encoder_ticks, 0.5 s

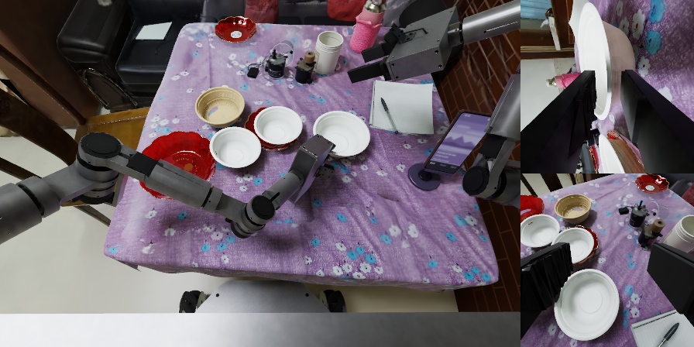R joints 150 -76 -56 -89 45 110 -41, 655 -229 221, 39 64 -66, 85 -53 -2, 72. L joints 11 101 11 -69 8 61 -18, 533 -168 57, 70 -58 -42, -33 26 -91, 23. Base. Head 0 62. Camera 175 2 602, 47 0 -88, 0 -100 -1
3749,1184,1407,1035,2555,3304,1583,72,2175,3192,2173,1267,2139,2739,1847,23,0,0,2048,2052,2752

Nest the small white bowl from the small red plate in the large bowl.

3749,1184,1407,1035,2555,3304,1583,72,2173,3176,2162,1197,2132,2790,1867,36,0,0,2048,2051,2752
